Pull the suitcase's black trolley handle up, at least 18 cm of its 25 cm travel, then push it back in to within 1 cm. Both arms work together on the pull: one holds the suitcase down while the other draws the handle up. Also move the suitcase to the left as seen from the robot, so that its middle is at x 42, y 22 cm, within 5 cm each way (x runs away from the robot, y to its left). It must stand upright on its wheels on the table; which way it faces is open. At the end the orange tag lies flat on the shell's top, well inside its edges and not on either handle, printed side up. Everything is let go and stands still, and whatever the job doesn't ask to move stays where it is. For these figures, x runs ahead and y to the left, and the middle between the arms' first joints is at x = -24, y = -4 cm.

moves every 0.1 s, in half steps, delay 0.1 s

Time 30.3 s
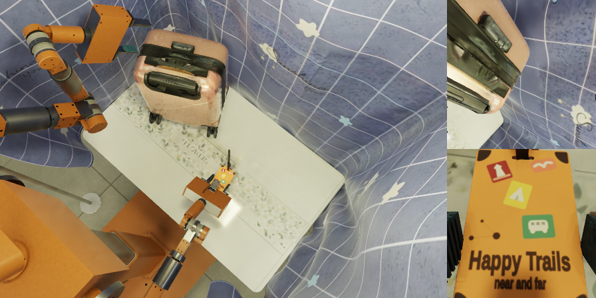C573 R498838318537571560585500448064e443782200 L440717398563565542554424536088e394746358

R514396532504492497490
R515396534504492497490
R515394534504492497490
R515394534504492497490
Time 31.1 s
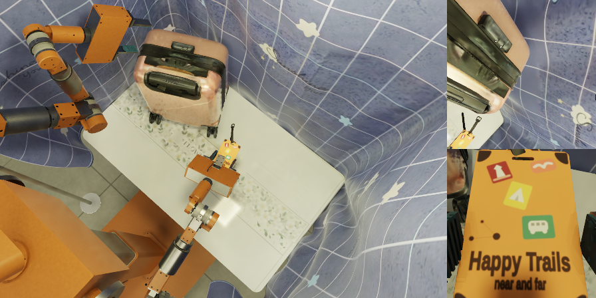C573 R502794331531567567591500458064e450779217 L440717398563565542554424536088e394746358

R499390539504496497490
R494394540504494497490
R489394539504494499490
R487390539504496499490e539462574
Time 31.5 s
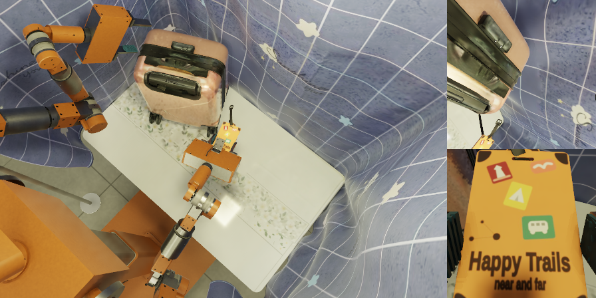C573 R501771339529566569592500461064e454773233 L440717398563565542554424536088e394746358

R487392539504496497490e547460572
R490390541504494497490
R487394539504494499490
R485390540504496497490
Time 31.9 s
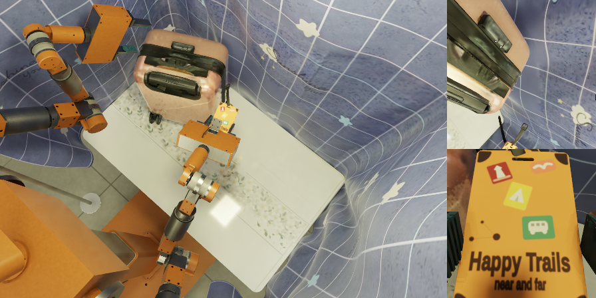C573 R499749347527564571593500464064e462763248 L440717398563565542554424536088e394746358

R485390540504496497490e554436569
R492438522e548466535
R503478506
hold
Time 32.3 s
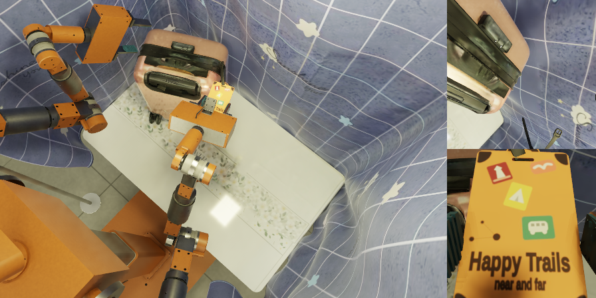C573 R495732353526562574594500467064e468753260 L440717398563565542554424536088e394746358

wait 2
R499498506e502498502
R493494526502498500490e505492507
R486492552504494497490e509484515
R477490572504492497490e514474522
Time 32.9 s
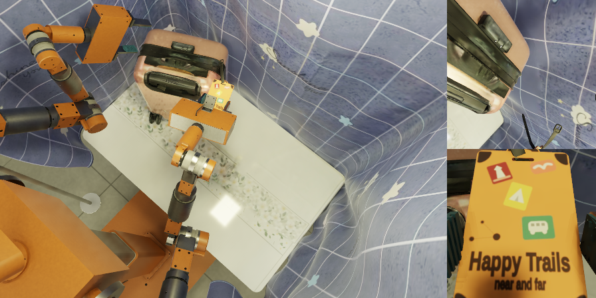C573 R495732357525562574595499468064e469752261 L440717398563565542554424536088e394746358

R470490585504494497490e518464527
R466490596504494497490e520458531
R464494599504492497490e521454533
R466498598504494497490e521450533
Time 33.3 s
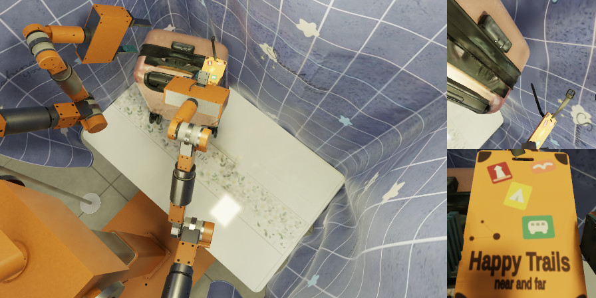C573 R489731376523559577596498473064e473744266 L440717398563565542554424536088e394746358

R470504596504496497490e519446533
R476512586e518448529
R484512576502498500490e516446528
R494512562e512452522
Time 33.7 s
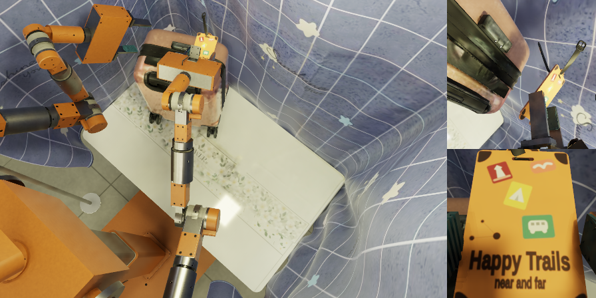C573 R483732396521557579597498475064e477734273 L440717398563565542554424536088e394746358

R500514553502502500490e510456520
R504510542502504500490e509462517
R508508529e506470511
R503504516e511482506
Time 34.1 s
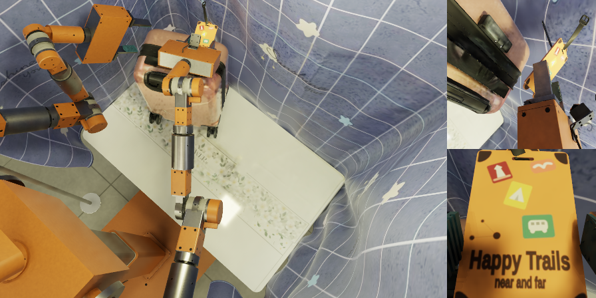C573 R484735407522556580597498474064e478726276 L440717398563565542554424536088e394746358

R497502505e521490504
Re531492502
Re533494502
Re531494502
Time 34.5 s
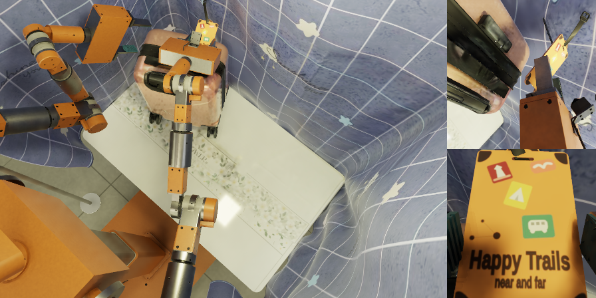C573 R484735408522556580597499474064e475725277 L440717398563565542554424536088e394746358

Re531494502
R498538500496500503490e500506498
R494606499487496505490e499516494
R495618495482494503490e497514494
R497556494492498502490e499508496
R500512498
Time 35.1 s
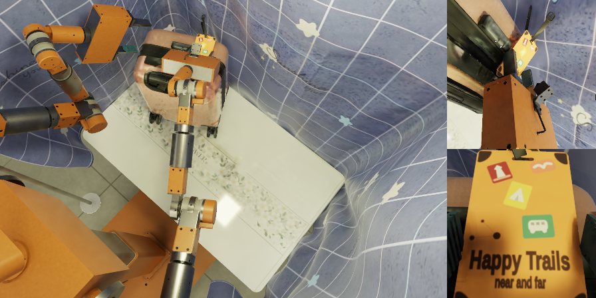C573 R482752407519563575597499477064e474726276 L440717398563565542554424536088e394746358

hold
hold
hold
hold
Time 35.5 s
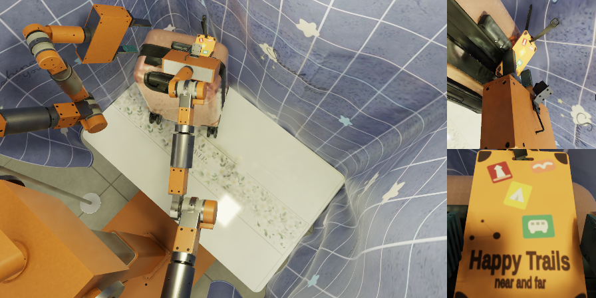C573 R482753408518563576597499477064e475727276 L440717398563565542554424536088e394746358

R502502500
R504504499
R504504499
R504502499
R504502499
R506502499
R504504499
R504504499
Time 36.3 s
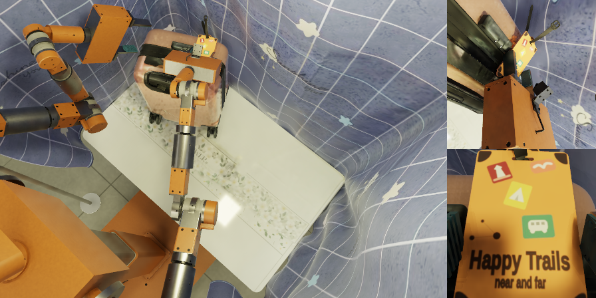C573 R483753407518563576597499477064e475727276 L440717398563565542554424536088e394746358

R502504500
R500504500
R500504500
R500506500
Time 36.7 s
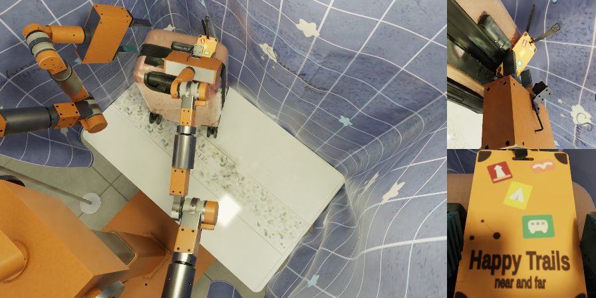C573 R483753407518562576597499477064e475728275 L440717398563565542554424536088e394746358

R500506500
R500506500
hold
R500504500
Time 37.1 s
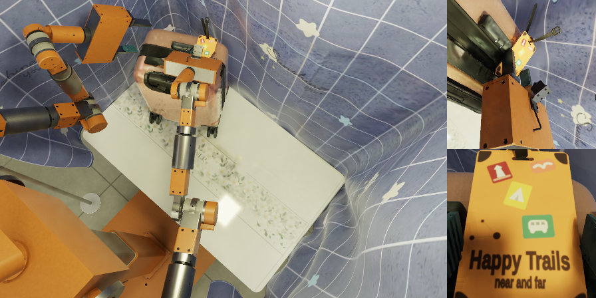C573 R483754408518562576597499477064e475728275 L440717398563565542554424536088e394746358

R502504500
R500506498
R500500500
R500500500
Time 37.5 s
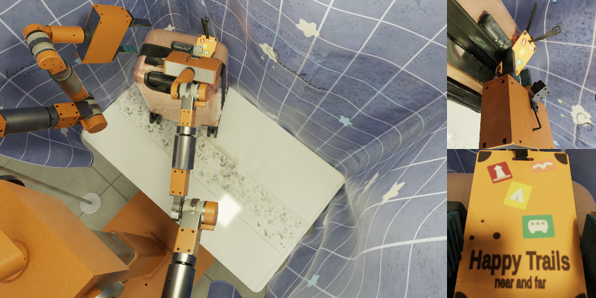C573 R483754408518562577597499478064e475728275 L440717398563565542554424536088e394746358

hold
hold
R500502500500500500514
R500502500500500500511
R500502500500500500505
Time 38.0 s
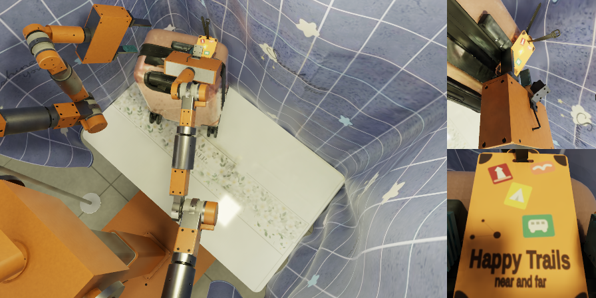C573 R483754408518562576597499477072e475728275 L440717398563565542554424536088e394746358

hold
hold
hold
R500464498
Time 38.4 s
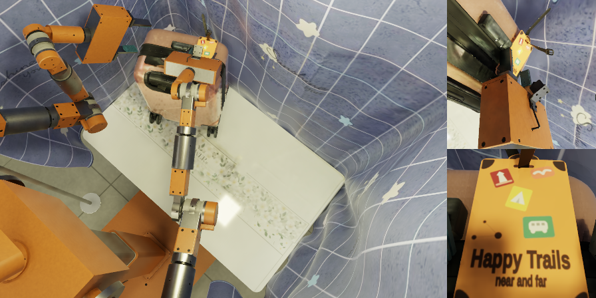C573 R483755408518562576597499477075e475728275 L440717398563565542554424536088e394746358

R499428494
R496420478504500499500
R491424463508500498500
R489430455510498498500
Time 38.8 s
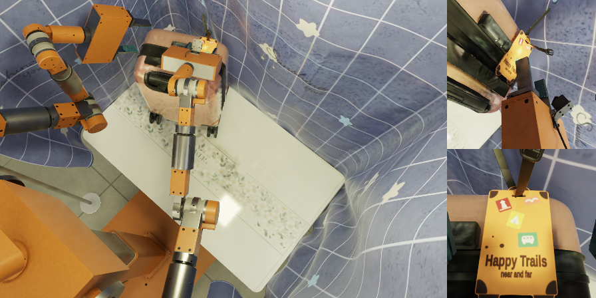C573 R483741404519561577597500477075e476728275 L440717398563565542554424536088e394746358

R488442447506500499500
R490438447508500498500
R488436449508500498500
R493464473
